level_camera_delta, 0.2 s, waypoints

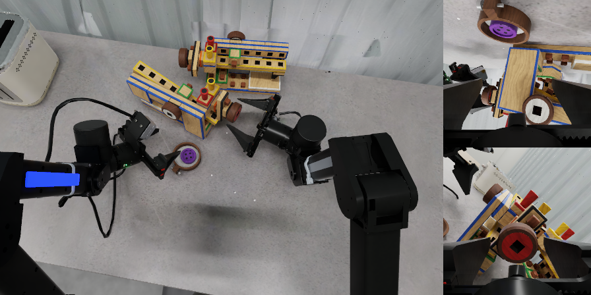R 39 627 341, -87 0 49, 36 -67 65, 71. L -139 661 277, 69 52 50, -66 18 72, 92. Camera 757, 0 93 37, 100 0 0

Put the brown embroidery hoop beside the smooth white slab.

R500500500500500500501 L494522485532525483501
